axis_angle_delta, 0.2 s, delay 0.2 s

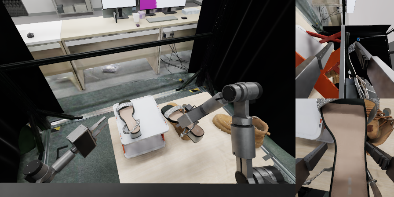R 530 -176 214, 31 21 -93, 52 -85 -1, 70. L 558 223 173, 84 -54 -1, 0 0 100, 40. Base. Camera 142 2 779, 69 0 -72, 0 -100 1

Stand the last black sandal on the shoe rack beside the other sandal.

right position: 4.9 9.8 2.5; rotation: -0.01 -0.02 -1.00 4.9; gripper: 2.9
left gripper: 4.0
base: 0.0 0.0 0.0
